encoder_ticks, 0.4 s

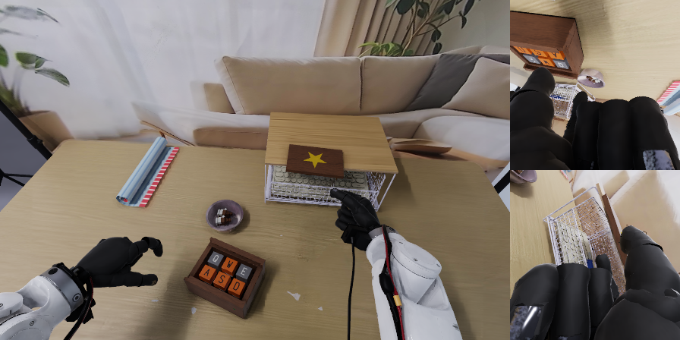R joints -95 -84 96 -99 25 29 0, 532 -210 185, 76 53 37, -53 19 82, 30, tips -1 -124 208, 9 -160 200, -20 -127 106, -7 -125 94, 13 -116 90. L joints 79 -6 -30 -120 12 10 24, 359 203 151, 4 -71 -71, 100 5 0, 41, tips -24 127 209, -5 177 205, -19 130 106, -5 129 94, 12 123 88. Camera 93 -24 719, 70 1 -72, 1 -100 -1
972,1095,3146,923,2328,2377,2043,30,-1,-124,208,9,-160,200,-20,-127,106,-7,-125,94,13,-116,90,2951,1984,1705,678,2188,2166,2326,41,-24,127,209,-5,177,205,-19,130,106,-5,129,94,12,123,88

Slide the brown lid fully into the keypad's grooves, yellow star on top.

997,944,3174,913,2384,2420,1919,30,-1,-124,208,9,-160,200,-20,-127,106,-7,-125,94,13,-116,90,2951,1984,1705,678,2188,2166,2326,40,-24,127,209,-5,177,205,-19,130,105,-5,129,94,12,123,88
